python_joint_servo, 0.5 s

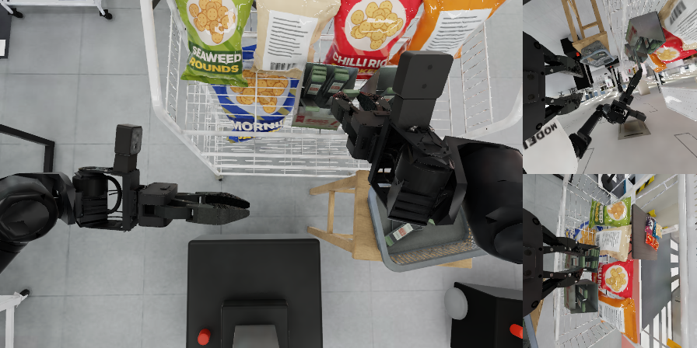R joints -54 -60 68 -127 -111 18 -70, 493 -176 188, 68 1 -73, -1 -100 -2, 28. L joints -23 54 -44 -101 97 50 -42, 296 21 193, -9 -100 -2, -30 1 95, 43. Camera 300 6 697, 11 -3 -99, -2 -100 3
right.servo_j([-0.939, -1.049, 1.178, -2.218, -1.936, 0.319, -1.219])
right.gripper.move(0.028)
left.servo_j([-0.402, 0.939, -0.764, -1.756, 1.701, 0.879, -0.726])
left.gripper.move(0.043)

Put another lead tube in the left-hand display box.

right.servo_j([-0.937, -1.048, 1.187, -2.220, -1.902, 0.319, -1.219])
right.gripper.move(0.017)
left.servo_j([-0.401, 0.931, -0.770, -1.735, 1.698, 0.891, -0.763])
